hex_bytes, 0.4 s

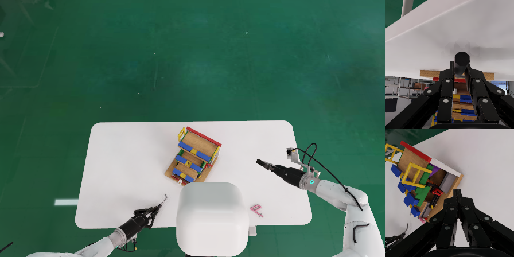R 322 1150 445, -56 60 57, 78 62 12, 0. L -164 1371 272, 55 59 59, -76 6 65, 15. Camera 1393, 1 88 47, 100 -1 0

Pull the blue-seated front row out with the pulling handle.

800800800800800800FFF83D801835800800800FFF
